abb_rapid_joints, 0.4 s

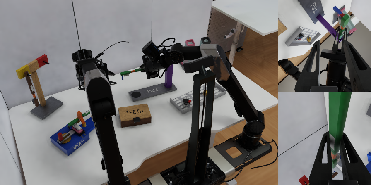R joints 44 126 -117 33 -27 123, 437 -12 159, 76 14 -63, -64 8 -76, 15. L joints -8 112 -104 45 -44 -81, 401 151 187, 30 -75 -59, 73 -23 65, 35. Camera -504 504 922, 68 -36 -65, -48 -88 -1
T_ROB_R: MoveAbsJ [44.1,126.1,-117.3,32.8,-26.6,122.8], vmax, fine, tool0;
T_ROB_R: g_MoveTo 15.0;
T_ROB_L: MoveAbsJ [-8.2,111.6,-103.5,44.7,-44.2,-81.3], vmax, fine, tool0;
T_ROB_L: g_MoveTo 35.3;

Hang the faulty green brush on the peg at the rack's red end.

T_ROB_R: MoveAbsJ [44.7,126.7,-118.4,33.1,-26.9,123.4], vmax, fine, tool0;
T_ROB_R: g_MoveTo 0.0;
T_ROB_L: g_MoveTo 36.5;
